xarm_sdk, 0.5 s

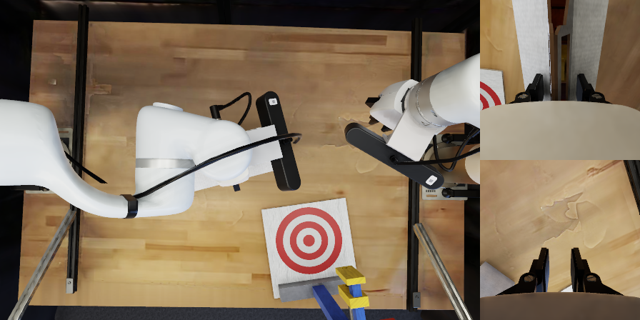R 85 -279 202, 0 0 -100, -49 -87 0, 23. L 3 42 174, 0 0 -100, 96 27 0, 41. Camera -20 20 860, 3 0 -100, 2 -100 0
right.set_servo_cartesian([85.2, -278.6, 201.6, 179.8, 0.1, -29.3])
right.set_gripper_position(219)
left.set_servo_cartesian([2.9, 41.6, 174.1, 180.0, 0.2, 105.5])
left.set_gripper_position(392)

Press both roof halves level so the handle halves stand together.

right.set_servo_cartesian([85.5, -278.5, 201.6, 179.7, 0.1, -29.3])
right.set_gripper_position(207)
left.set_servo_cartesian([2.8, 41.2, 156.2, 179.9, -0.1, 105.5])
left.set_gripper_position(292)
